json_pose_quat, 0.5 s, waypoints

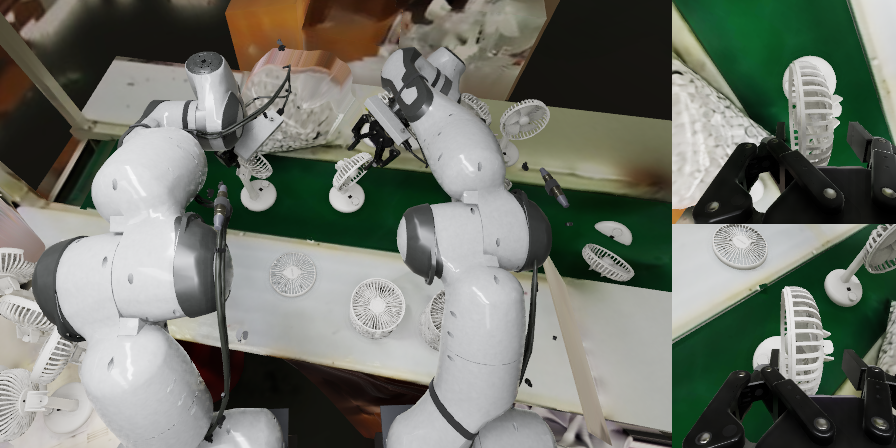R 683 -83 195, -21 60 -77, 77 59 24, 68. L 685 222 215, 14 -1 -99, -78 62 -11, 67. Camera 26 -1 1052, 47 -1 -88, -3 -100 0
{"right": {"position": [0.683, -0.083, 0.195], "rotation": [0.233, -0.384, -0.860, -0.243], "gripper": 0.068}, "left": {"position": [0.685, 0.222, 0.215], "rotation": [0.060, -0.436, 0.897, -0.034], "gripper": 0.067}}

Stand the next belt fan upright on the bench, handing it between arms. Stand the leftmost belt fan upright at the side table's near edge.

{"right": {"position": [0.675, -0.083, 0.194], "rotation": [0.226, -0.380, -0.863, -0.244], "gripper": 0.000}, "left": {"position": [0.683, 0.222, 0.213], "rotation": [0.068, -0.434, 0.898, -0.036], "gripper": 0.003}}
